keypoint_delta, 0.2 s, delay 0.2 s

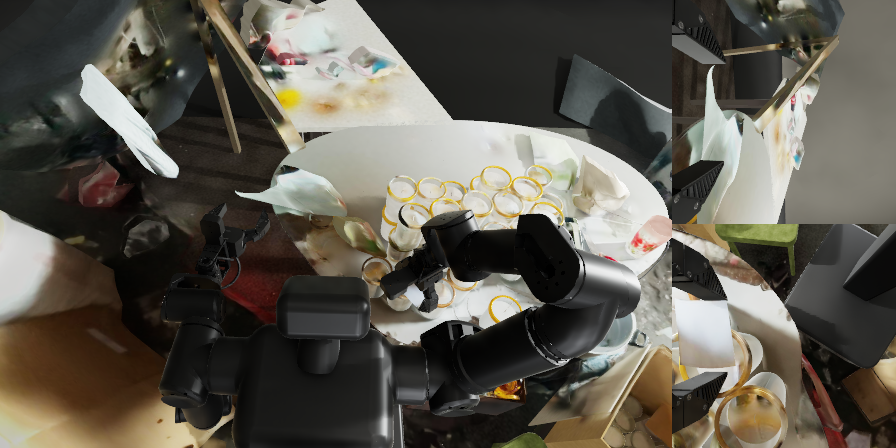R 213 999 416, 0 100 0, -52 0 86, 85. L -240 943 656, 17 26 95, 98 -1 -17, 108. Camera 1103, 1 85 53, 100 -1 0

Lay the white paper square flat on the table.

R502499499497501503501501495
